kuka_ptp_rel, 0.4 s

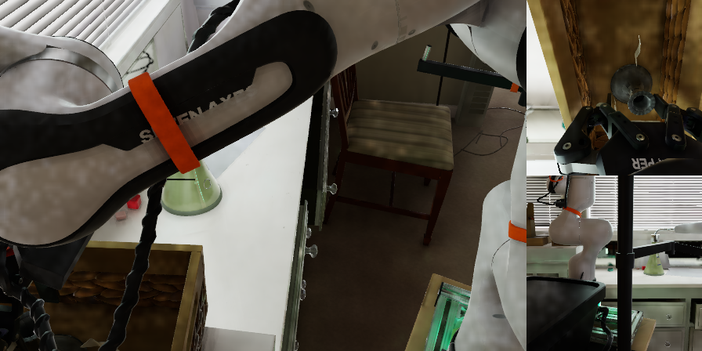R joints 19 6 17 -106 -2 112 17, 484 336 293, 0 1 -100, -33 94 0, 69. Camera 106 516 766, 36 -70 -62, -89 -46 0

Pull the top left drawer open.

PTP_REL {A1 -0.48, A2 -1.95, A3 -0.19, A4 7.28, A5 0.74, A6 -9.16, A7 -1.18}
GRIP(68.3)
